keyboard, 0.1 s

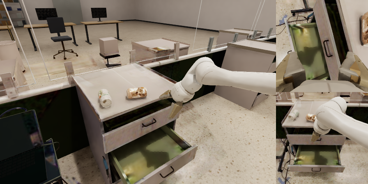R 141 444 610, -54 82 18, -27 -37 89, 100. Camera 1244, 0 50 86, 100 0 0

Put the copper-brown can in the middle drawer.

> a10 r15 w17 k2 j1
